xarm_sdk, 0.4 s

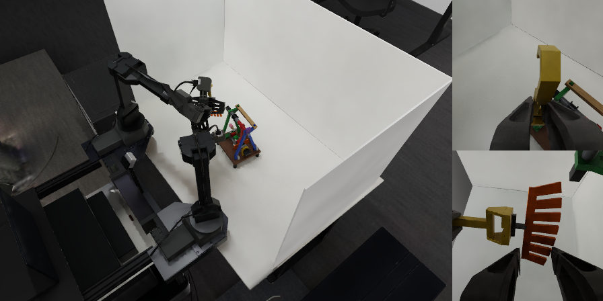R 244 61 266, 75 67 2, 9 -6 -99, 32. L 265 39 352, 66 57 -49, 65 -76 0, 7. Camera -222 -696 1231, 36 46 -81, 79 -61 0
right.set_servo_cartesian([244.2, 61.0, 265.8, -88.6, -6.1, -48.3])
right.set_gripper_position(405)
left.set_servo_cartesian([265.3, 38.7, 352.4, 180.0, -60.4, 40.7])
left.set_gripper_position(90)

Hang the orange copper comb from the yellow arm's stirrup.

right.set_servo_cartesian([244.1, 59.8, 268.2, -89.0, -6.5, -48.2])
right.set_gripper_position(0)
left.set_servo_cartesian([265.3, 38.7, 352.4, 179.9, -60.3, 40.7])
left.set_gripper_position(0)
